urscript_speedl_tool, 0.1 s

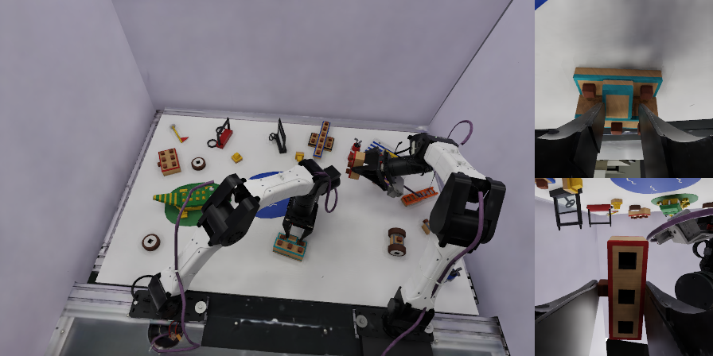R 301 711 536, -78 59 21, -30 -6 -95, 42. L 108 832 354, -4 99 -12, 95 1 -31, 38. Camera 882, 2 83 56, 100 -3 0

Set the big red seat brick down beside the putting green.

speedl(in_tool([0.000, 0.000, 0.000, 0.00, 0.00, 0.00]), a=5) # right
rq_move(255) # right
speedl(in_tool([0.043, -0.147, -0.036, 0.01, 0.08, -0.19]), a=5) # left
rq_move(147) # left
